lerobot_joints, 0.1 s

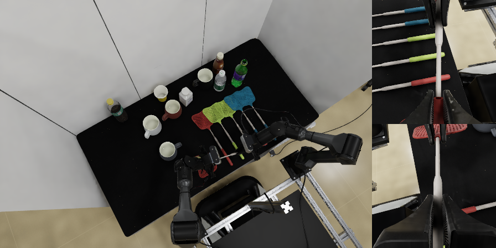R joints 34 74 -40 56 44 -78, 171 -49 193, 4 73 -69, 97 -21 -16, 8. L joints -28 82 -49 -51 56 103, 191 54 183, -12 -69 -72, -98 18 0, 9. Camera 85 254 1362, 26 -13 -96, -49 -87 -1
{"right_j1.pos": 34.0, "right_j2.pos": 74.1, "right_j3.pos": -39.9, "right_j4.pos": 55.6, "right_j5.pos": 44.1, "right_j6.pos": -77.6, "right_grip.pos": 8, "left_j1.pos": -27.7, "left_j2.pos": 82.3, "left_j3.pos": -48.7, "left_j4.pos": -51.1, "left_j5.pos": 56.5, "left_j6.pos": 102.8, "left_grip.pos": 9}

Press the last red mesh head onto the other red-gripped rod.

{"right_j1.pos": 33.9, "right_j2.pos": 74.1, "right_j3.pos": -39.5, "right_j4.pos": 55.4, "right_j5.pos": 44.0, "right_j6.pos": -77.7, "right_grip.pos": 0, "left_j1.pos": -29.4, "left_j2.pos": 82.0, "left_j3.pos": -50.1, "left_j4.pos": -47.8, "left_j5.pos": 56.1, "left_j6.pos": 98.6, "left_grip.pos": 0}
